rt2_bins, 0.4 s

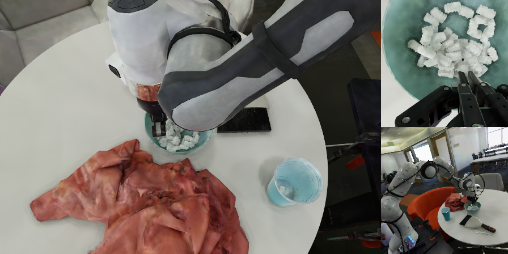R 687 -107 64, 0 1 -100, -17 99 1, 7. Camera 599 162 606, 3 -45 -89, -100 -7 0

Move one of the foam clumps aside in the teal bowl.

0 128 128 128 128 128 129 173
